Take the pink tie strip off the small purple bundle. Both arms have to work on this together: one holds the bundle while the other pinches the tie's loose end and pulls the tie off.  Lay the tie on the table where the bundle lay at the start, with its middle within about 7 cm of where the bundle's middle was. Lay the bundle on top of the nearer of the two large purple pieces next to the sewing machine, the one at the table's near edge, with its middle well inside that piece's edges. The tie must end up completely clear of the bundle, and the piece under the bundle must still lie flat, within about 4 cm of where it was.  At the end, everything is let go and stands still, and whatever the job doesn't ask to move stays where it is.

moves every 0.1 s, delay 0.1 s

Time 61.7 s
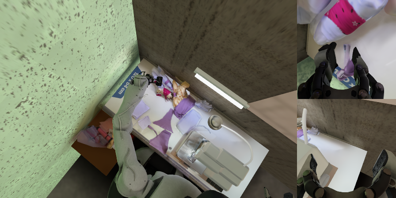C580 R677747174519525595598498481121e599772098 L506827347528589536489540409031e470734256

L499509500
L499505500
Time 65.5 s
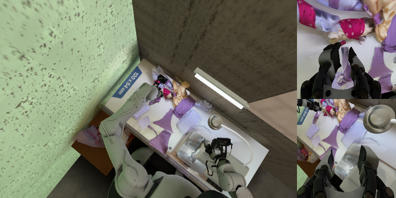C580 R585758239483568571596529495053e638752138 L527811315537591517581478445015e452737248

R446540528493500503500 L514495479490481493490
R447543526493500503500 L516495478491482492490
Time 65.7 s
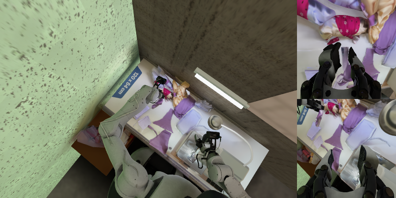C580 R575766245482571568595531493053e632755147 L530810311538591516587470460015e451738246

R448543527494500502500e453523531 L516496479491482492490
R448544526493501503500e446525526 L516496479490482492490
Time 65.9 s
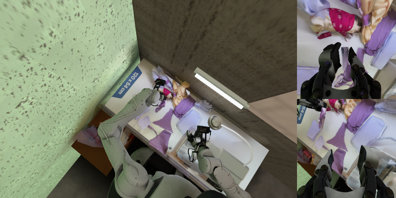C580 R566774251483573566595530491053e624759154 L533809307541590515590463475015e450740244

R445545524492501504500 L516496479490482492490
R450540522494500503500 L514496481491483492490
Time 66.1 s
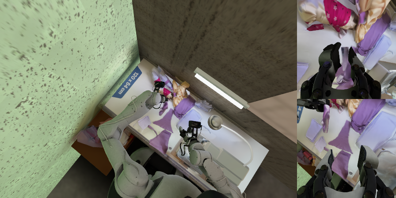C580 R555784256482576562594532488053e614763159 L536809303544589514590457490015e449742242

R456536520495500503500e447513512 L513496482492484493490
R468527515496501502500e454512506 L510496487494488495490
